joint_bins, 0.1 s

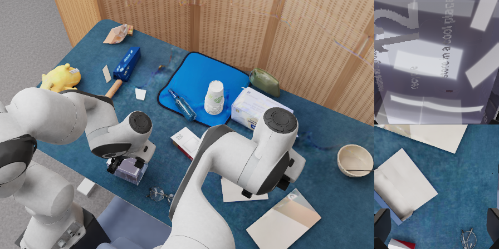R joints -1 -42 -1 -153 0 112 45, 331 -260 318, 2 0 -100, -100 2 -2, 85. L joints 4 -14 -28 -171 17 144 -1, 259 200 80, -9 35 -93, -99 -16 4, 80. Camera -118 -309 1319, 43 26 -86, 52 -86 0

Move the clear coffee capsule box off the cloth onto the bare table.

128 128 128 128 128 128 128 255 133 134 125 129 135 131 122 120
